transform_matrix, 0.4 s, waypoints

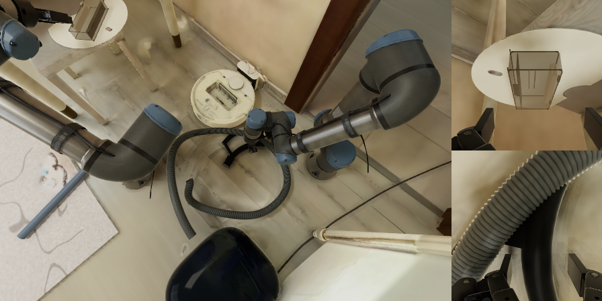R 124 -114 21, 0 0 -100, -98 -22 0, 58. L 413 553 544, 70 -12 -70, 16 99 0, 88. Camera -264 13 1038, 34 0 -94, -5 -100 -1
right matrix: 0.219 -0.976 0.001 0.124 -0.976 -0.219 -0.002 -0.114 0.002 -0.001 -1.000 0.021; gripper: 0.058
left matrix: -0.695 0.163 0.700 0.413 0.115 0.987 -0.115 0.553 -0.709 0.000 -0.705 0.544; gripper: 0.088

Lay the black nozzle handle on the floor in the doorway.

right matrix: 0.223 -0.975 -0.001 0.123 -0.975 -0.223 -0.004 -0.115 0.004 0.002 -1.000 0.019; gripper: 0.054
left matrix: -0.695 0.163 0.700 0.413 0.116 0.987 -0.115 0.552 -0.709 0.001 -0.705 0.544
